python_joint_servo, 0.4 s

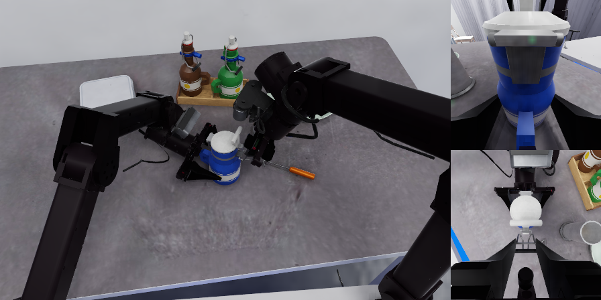R joints 30 96 77 -48 -12 -30, 323 -85 139, 21 37 -91, 88 -48 0, 36. L joints -23 150 116 -68 71 104, 356 -24 33, -45 -84 -30, -88 47 0, 74. Camera -117 14 717, 60 -6 -80, -10 -100 0
right.servo_j([0.520, 1.671, 1.344, -0.844, -0.208, -0.517])
right.gripper.move(0.036)
left.servo_j([-0.403, 2.613, 2.022, -1.192, 1.236, 1.823])
left.gripper.move(0.074)

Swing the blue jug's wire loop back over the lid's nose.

right.servo_j([0.516, 1.641, 1.248, -0.629, -0.285, -0.485])
right.gripper.move(0.033)
left.servo_j([-0.403, 2.613, 2.022, -1.192, 1.236, 1.826])
left.gripper.move(0.032)
